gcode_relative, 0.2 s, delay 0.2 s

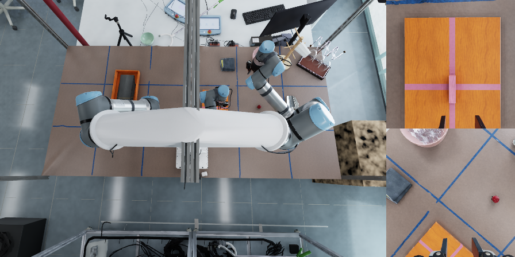R 513 -421 342, 0 1 -100, -77 -64 0, 39. L 349 -207 122, 0 0 -100, -4 -100 0, 45. Camera -175 -30 1576, 23 1 -97, 1 -100 -1

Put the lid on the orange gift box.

T1 G91 G1 X0.0 Y0.0 Z0.0 A0.0 B0.0 C0.0 S39.7
T2 G91 G1 X14.9 Y6.7 Z-49.0 A0.0 B0.0 C0.0 S44.2
